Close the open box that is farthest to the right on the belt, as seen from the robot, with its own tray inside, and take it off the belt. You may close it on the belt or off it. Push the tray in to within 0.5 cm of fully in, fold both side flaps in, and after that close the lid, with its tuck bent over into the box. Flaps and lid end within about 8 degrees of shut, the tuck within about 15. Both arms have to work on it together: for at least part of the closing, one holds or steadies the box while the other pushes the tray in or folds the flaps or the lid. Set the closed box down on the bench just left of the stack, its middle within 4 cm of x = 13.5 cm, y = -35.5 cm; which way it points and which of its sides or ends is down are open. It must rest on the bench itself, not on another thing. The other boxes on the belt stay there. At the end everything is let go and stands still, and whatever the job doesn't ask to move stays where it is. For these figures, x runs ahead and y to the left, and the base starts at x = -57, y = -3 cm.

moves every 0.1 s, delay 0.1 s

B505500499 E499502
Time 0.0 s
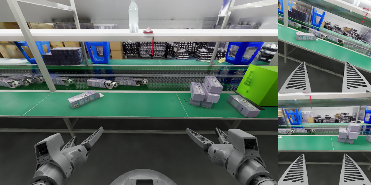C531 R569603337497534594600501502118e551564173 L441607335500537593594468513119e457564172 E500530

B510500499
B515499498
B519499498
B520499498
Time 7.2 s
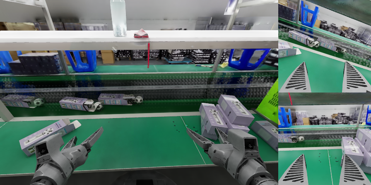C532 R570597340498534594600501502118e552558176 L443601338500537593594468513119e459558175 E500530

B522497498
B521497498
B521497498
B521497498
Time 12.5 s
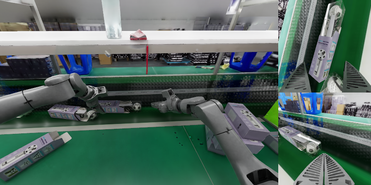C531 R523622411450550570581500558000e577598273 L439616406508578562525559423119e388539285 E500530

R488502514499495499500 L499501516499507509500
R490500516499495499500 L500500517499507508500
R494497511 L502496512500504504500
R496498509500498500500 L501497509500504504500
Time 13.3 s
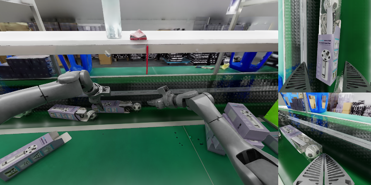C531 R515626419444553564575500566000e576595284 L436621414502580560505559420119e391539293 E500530

R497498506500498499500 L500499506500502502500
R496499505 L500500506500502502500
R497499506500498499500 L500500506500503503500
R498499505 L500499504500502503500
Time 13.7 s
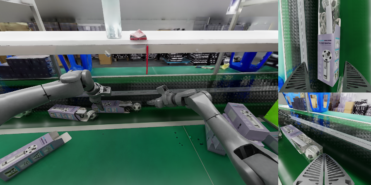C531 R513626420442553562573501568000e576594286 L436622415501581559500559419119e392539295 E500530

R500498504 L501497503
R501499502 L501497502
L499498501
L498499501
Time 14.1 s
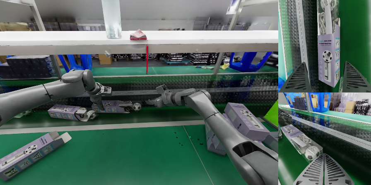C531 R513626421442554561573501568000e575593288 L437621416501581559498559419119e392539296 E500530

L499499501
hold
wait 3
R498501500 L500502502497500500500
R497503501499498499500 L501505505493500500500
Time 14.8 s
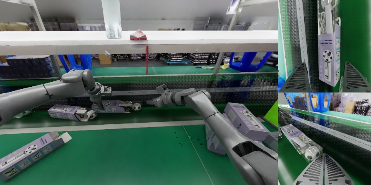C531 R513626421442554561573500569000e575593288 L436622416500581558498558419119e393538297 E500530

R494507501499497499500 L503508510489501500500
R494508503499496498500 L505511513487501499500
R495511502498496498500 L506513514489500499500
R498510503498497498500 L507515513491501499500
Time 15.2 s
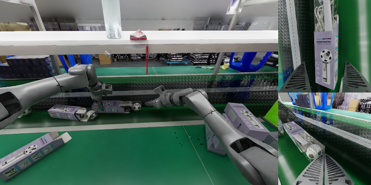C531 R512628421441556558570500572000e577590290 L437625419500590545498545410119e402535305 E500530

R500506502 L507510507495501499500e518491516
R500505502 L506508505497501500500e513491511
R500507501 L502506509498500500500
R499508500499499499500 L503509508
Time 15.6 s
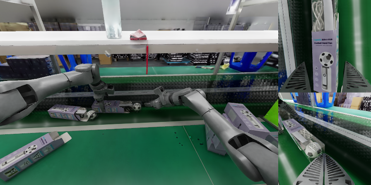C531 R512631422440558556568500573000e576588292 L438631422500593537498537407119e409533312 E500530

R499506499 L504506503
R499502501 L504506501499501499500
R499503500 L503508501e507495505
R498504500 L503508501e507494505
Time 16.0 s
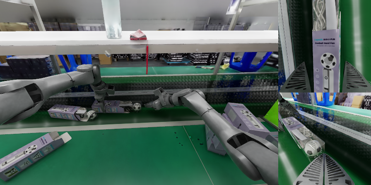C531 R512633422440559555568500574000e576588292 L438634423500594535497535406119e412533314 E500530

R499504500 L502500505
R499504499 L502502504
R499504499 L503505502499500499500
R499505499 L503506501
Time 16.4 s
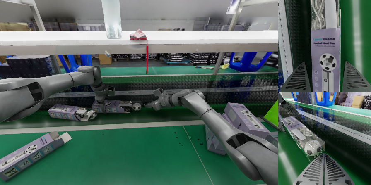C531 R512634422440559555567500574000e576588292 L438636424500594535498535406119e414531315 E500530

R500504499 L504504500
R500503499 L503502499500501500460
R500502500 L503502499500501500460
R500502500 L502501500500500500479
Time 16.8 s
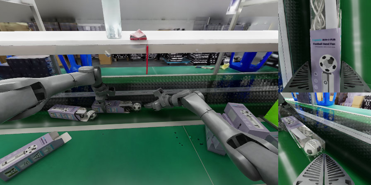C531 R512635422440559555567500574000e576588292 L439637424500594535497535406095e415532316 E500530

L501501500500500500486
L501501500500500499486
L501501500500500499486
hold
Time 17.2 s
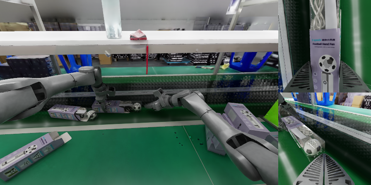C531 R512635422440559555568500574000e576588292 L439637424500594535497535406092e415532316 E500530

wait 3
R495499499500498500500 L501498500
R491497498500497500500 L501494500
R483494500500495500500 L501493500
R476493500500494500500 L501492500
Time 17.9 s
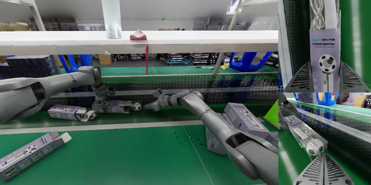C531 R509636421439559552565500576000e575588293 L439636424500594535497535406091e415532316 E500530

R471493503501493500500 L501494500
R468494503501492500500 L501495501
R469493504500493501500 L501496501e502491502
R470491505500493501500 L501496500e502490502
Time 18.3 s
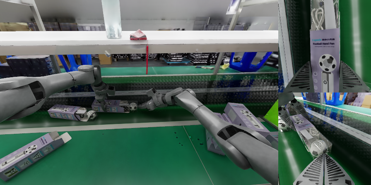C531 R498635421434560546558500582000e571585297 L439635423500594534497534406091e415531316 E500530

R489488494501499501500 L510490500501503500490
R511484484501505501500 L521487499501506500490
R525492474499507501500 L525490495500508500490
R526498470499507501500 L525492493500509500490
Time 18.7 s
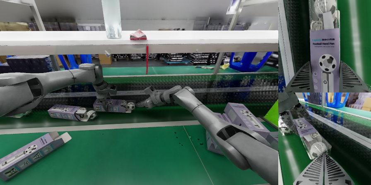C531 R494632418434558547558499582000e570588296 L442635422502594534493534406091e413530316 E500530

R520501475499505501500 L520494494500507500490
R519502473499505502500 L520495493500507500490
R523499472500506503500 L523495492500508500490
R521502470500505502500 L523495491500508500490
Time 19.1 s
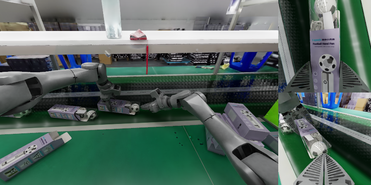C531 R504630409437557554565499576000e576595284 L451633419506594534483534408091e412529315 E500530

R520503468500504503500 L523495490501509500490
R520501467500504504500 L525496489501509500490e499491500
R519503468500504503500 L523496490500508500490e501490501
R516502467501503503500 L524490492501509500490
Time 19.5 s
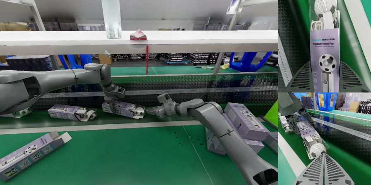C531 R513629399439553559570500572000e581600269 L460633414509594532472534410091e412528315 E500530

R516501465501502504500 L526491489501510500490
R514500466501501504500 L523495487500509500490
R512500465502500504500 L521494486500508500490
R509498462503500505500 L521493484500509500490
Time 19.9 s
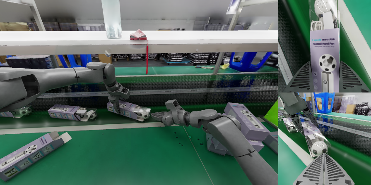C531 R520628387439548563572501569000e585603253 L470631409514594531462534414091e412526315 E500530

R508499463502499505500 L519493485500509500490
R507499463503499505500 L518493484500508500490
R508497463504499505500 L519492481501508500490e497489498
R506498463503499505500 L518492482501508500490e497488498
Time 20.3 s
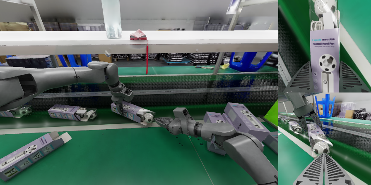C531 R524626374436541565572501569000e587602235 L478629402517594529452534419091e410525314 E500530

R506497463504499505500 L518487485501508499490
R505495463505499506500 L518488483501508499490
R504496465505498505500 L516492481500507500490
R503498477502499504500 L509495488500504500490
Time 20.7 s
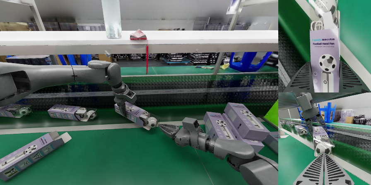C531 R527624360433532567571500570000e587598218 L485626395521594528443535425091e409521313 E500530

R503500483502499503500 L507495490500504500490
R502497484503499503500 L507495490500504500490e500490499
R503498484502499503500 L507495490500504500490e500488499
R503498486502499503500 L507491495
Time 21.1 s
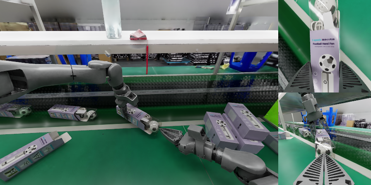C531 R528624353431527567570500572000e586596210 L488626389522594526439534428091e408520313 E500530

R502498489 L506492496501502500490
R502498492501500502500 L504496495
R502497493 L503497496500501500490
R502497494501500502500 L502497497
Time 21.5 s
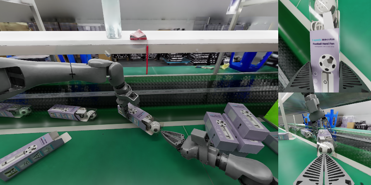C531 R529624349430524567569500572000e585594206 L490624387523594526437534430091e408518312 E500530

R501497494 L502497497500502500490
R501498495501500501500 L503497496e501491499
R502497495 L502497496e501490499
R502498497 L503494500
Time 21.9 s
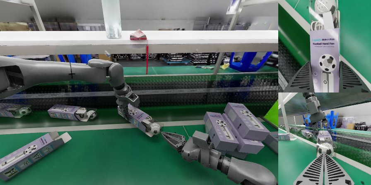C531 R529623347429522567569500572000e584593204 L490624385523594525436533431091e408517312 E500530

R501498499 L502496501
R500497500 L501498501
R500497500 L501498501
R500498500 L501498501
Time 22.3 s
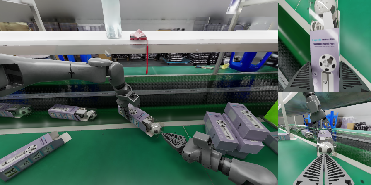C531 R529623346430522567569500572000e584593203 L491623385523594525435534432091e408515312 E500530

L501498501
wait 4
R498499508501498501500
R495499516501496501500
R491499518
R488499515
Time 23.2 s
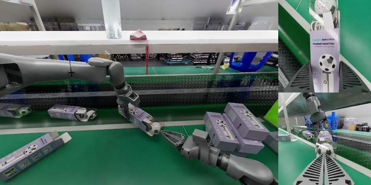C531 R528622350427520565567500574000e585595207 L491623386523594525436534431091e408515312 E500530

R489500511
R491502510
R492502509
R492502508
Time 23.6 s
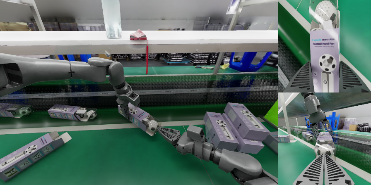C531 R524621354427520565566500575000e584597212 L491623386523594526436534431090e408515312 E500530

R492501507 L501501497
R492501507 L503501496
R493501507 L503501496
R493501506 L504502495
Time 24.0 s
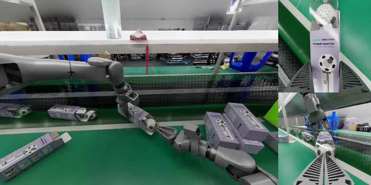C531 R521622356427521565567500575000e584598214 L490622387522594527437535431090e408515312 E500530

R493500505 L505502493
R493500505 L506502492
R492500505 L506502492
R492500505 L507502491498503499490
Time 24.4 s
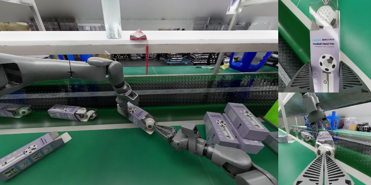C531 R520622358427521565567500574000e583599216 L489622388522594528437535431090e408515312 E500530

R492499505 L507502490498503499490
R494500505 L504502494
R494502506 L500501498
R493503507
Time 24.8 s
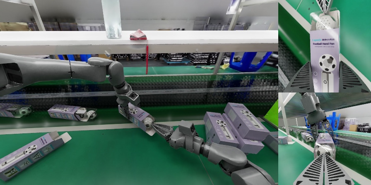C531 R517621360427520565566500575000e582600218 L491623386523594525436534432090e408515312 E500530

R491504510
R489506512
R489506513
R491505512
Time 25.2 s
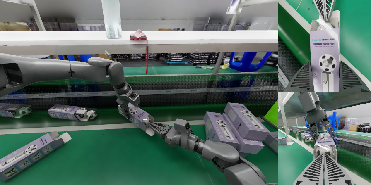C531 R513621363427520565566500575000e581602221 L491623386523594525436534432090e408515312 E500530

R493504510
R495504507
R496505505
R496505505
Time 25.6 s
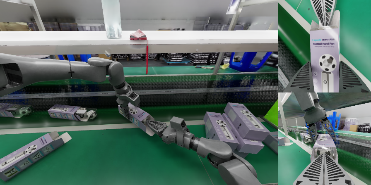C531 R510621366427520565566500575000e579603224 L491623386523594525435534432090e408515312 E500530

R496505505
R496505505
R497505505
R497505504
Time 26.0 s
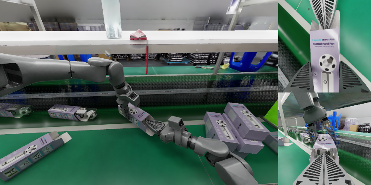C531 R508622368427520565566500575000e579603226 L491623386523594525435534432090e408515312 E500530

R498505503
R499505502
R500504501
R500504501
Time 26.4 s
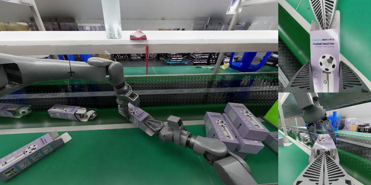C531 R507622368427520565566500575000e578603226 L491623386523594525435534432090e408515312 E500530

R500505501
R500505501
R500504501
R500504501
R509505493500501498500
R518507485501502498500
R522506481501501498540
R520505479500500499540
R511503487499500500538
